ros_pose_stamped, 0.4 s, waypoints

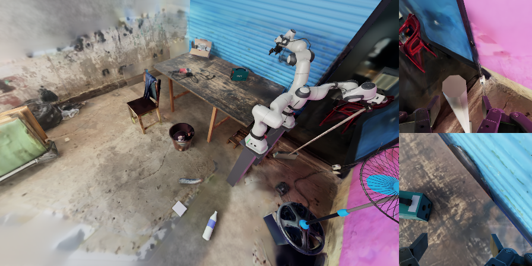R 629 -768 420, 42 -23 -88, -47 -88 1, 88. L -488 -530 401, -37 -65 -66, -72 65 -23, 62. Camera -281 1294 1109, 47 -46 -75, -64 -77 8
right_pose: {position: {x: 0.6290, y: -0.7682, z: 0.4200}, orientation: {x: 0.940, y: -0.231, z: 0.241, w: 0.064}}
right_gripper: {position: 0.0877}
left_pose: {position: {x: -0.4877, y: -0.5305, z: 0.4009}, orientation: {x: 0.328, y: -0.849, z: 0.261, w: 0.321}}
left_gripper: {position: 0.0616}

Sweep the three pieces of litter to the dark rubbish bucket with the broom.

right_pose: {position: {x: 0.6292, y: -0.7682, z: 0.4200}, orientation: {x: 0.940, y: -0.231, z: 0.241, w: 0.064}}
left_pose: {position: {x: -0.4919, y: -0.5310, z: 0.4064}, orientation: {x: 0.327, y: -0.849, z: 0.256, w: 0.327}}
left_gripper: {position: 0.0058}
